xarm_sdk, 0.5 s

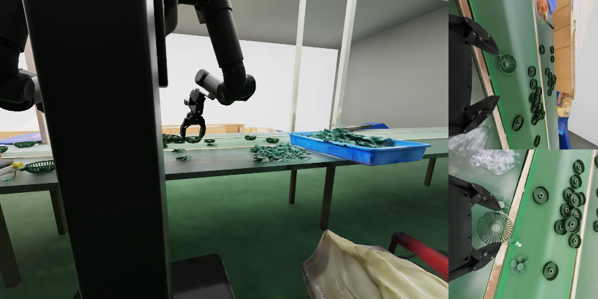R 418 -187 64, 39 12 -91, 29 -96 0, 92. L 466 328 109, 75 -23 -62, -27 -96 3, 108. Camera -598 -123 212, 95 -23 -20, -24 -97 0
right.set_servo_cartesian([418.0, -187.5, 63.6, -179.9, -24.3, 16.9])
right.set_gripper_position(722)
left.set_servo_cartesian([466.0, 328.2, 109.5, 177.3, -51.9, -13.3])
left.set_gripper_position(850)

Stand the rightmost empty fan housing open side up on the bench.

right.set_servo_cartesian([335.5, -215.0, 56.8, -180.0, -24.0, 17.0])
right.set_gripper_position(672)
